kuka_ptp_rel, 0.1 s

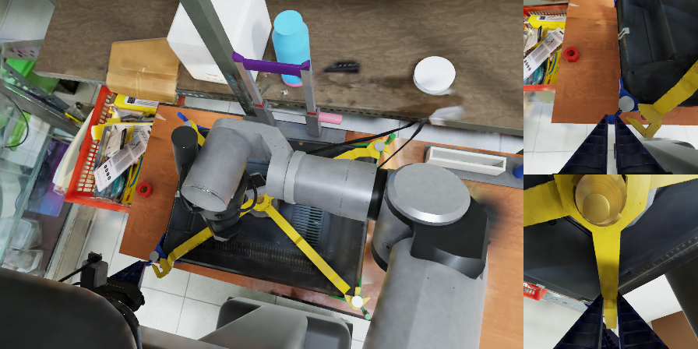R joints -70 -26 71 -98 -79 73 40, 213 79 143, -22 24 -94, -74 -68 0, 18. L joints 31 69 -67 -139 -66 63 -11, 108 243 114, 70 -2 -71, -3 -100 0, 11. Camera 179 -173 854, 22 23 -95, 18 -96 -20

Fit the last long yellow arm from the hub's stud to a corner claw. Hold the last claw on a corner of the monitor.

R: PTP_REL {A1 0.38, A2 0.04, A3 -0.01, A4 0.30, A5 0.27, A6 -0.50, A7 0.31}
R: GRIP(0.0)
L: GRIP(0.0)
